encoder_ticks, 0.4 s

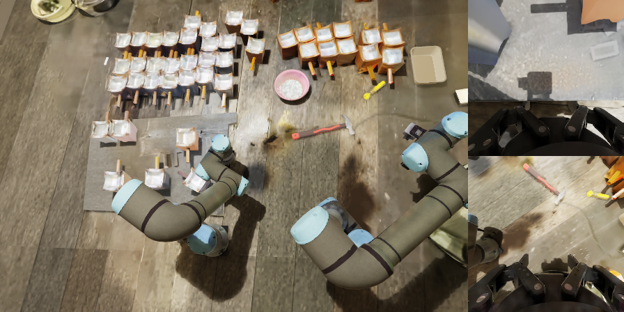R joints 40 -108 111 -93 -90 80, 329 -494 283, 0 0 -100, 77 -64 0, 88. L joints 58 -86 140 -142 -88 60, 374 244 8, 0 6 -100, 100 -2 0, 87. Camera 1 -2 1441, 27 15 -95, 4 -99 -14
2500,814,3315,990,1021,2961,88,2712,1064,3637,435,1049,2733,87

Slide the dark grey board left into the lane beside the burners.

2500,814,3315,990,1021,2961,88,2757,1055,3648,432,1052,2776,88
